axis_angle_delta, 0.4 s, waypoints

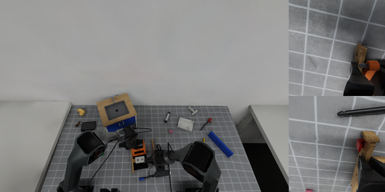R 194 -95 27, 25 2 -97, -15 99 -2, 8. L 265 54 22, 0 0 -100, 17 -98 0, 19. Camera -78 -27 965, 63 1 -78, 1 -100 0

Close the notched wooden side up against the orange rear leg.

right position: 0.1 0.8 0.1; rotation: 0.47 -0.41 0.78 1.2; gripper: 0.0
left position: 0.0 -0.1 0.0; rotation: 0.76 0.38 0.52 0.8; gripper: 0.0
